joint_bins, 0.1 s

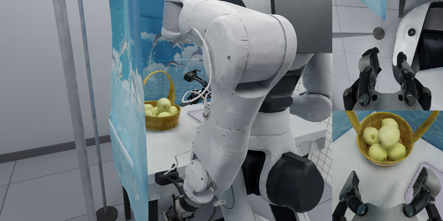R joints -95 -80 54 -119 -98 2 42, 372 23 154, 75 45 -48, 56 -82 11, 120. L joints 163 -82 -85 -104 80 15 1, -91 307 -54, 38 18 -91, 12 -98 -14, 36. Camera -563 546 507, 85 -38 -35, -41 -91 0

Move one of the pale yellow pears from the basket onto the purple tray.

128 128 128 128 128 128 128 255 129 125 132 126 136 135 133 77
